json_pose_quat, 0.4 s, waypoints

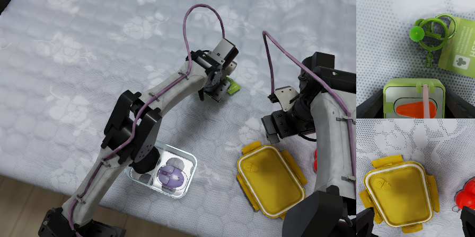R 382 -225 148, 1 -4 -100, 50 -87 4, 85. L 530 -13 14, 31 -13 -94, -38 -92 0, 51. Camera 81 -24 806, 37 11 -92, 28 -96 0
{"right": {"position": [0.382, -0.225, 0.148], "rotation": [0.022, 0.966, 0.258, -0.002], "gripper": 0.085}, "left": {"position": [0.530, -0.013, 0.014], "rotation": [0.032, 0.966, -0.193, 0.169], "gripper": 0.051}}

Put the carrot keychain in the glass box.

{"right": {"position": [0.383, -0.223, 0.153], "rotation": [0.018, 0.965, 0.262, 0.003], "gripper": 0.086}, "left": {"position": [0.514, -0.010, 0.105], "rotation": [0.033, 0.966, -0.179, 0.184], "gripper": 0.045}}
